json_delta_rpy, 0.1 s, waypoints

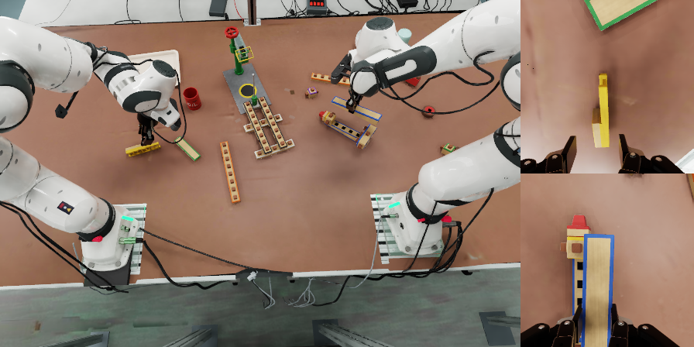R 380 -367 119, -5 -8 -100, 78 -63 1, 32. L 316 432 81, -13 48 -87, -96 -26 0, 50. Camera -257 11 1030, 39 -1 -92, -5 -100 -1

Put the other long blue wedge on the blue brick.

{"right": {"position": {"x": -0.6, "y": -2.5, "z": -0.7}, "rotation": {"roll": 0.1, "pitch": 0.5, "yaw": 0.6}, "grip": 0.01}, "left": {"position": {"x": 0.1, "y": 0.1, "z": 0.4}, "rotation": {"roll": -0.4, "pitch": -0.4, "yaw": 0.1}}}
